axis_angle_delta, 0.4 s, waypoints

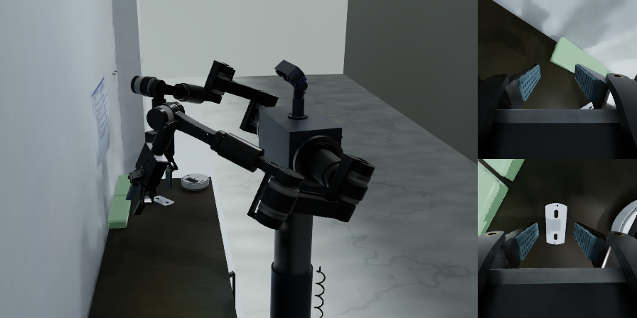R 513 -68 49, 2 -1 -100, -84 -54 -1, 57. L 622 106 78, 35 -29 -89, 22 -90 38, 57. Base. Head 0 40. Camera 745 1685 793, -26 -90 -34, -96 28 0

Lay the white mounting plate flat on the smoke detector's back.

right position: -0.4 0.4 -3.8; rotation: 0.19 0.51 -0.84 0.6; gripper: 5.9
left position: 0.0 0.0 0.0; gripper: 5.9
head: 0.0 -0.1
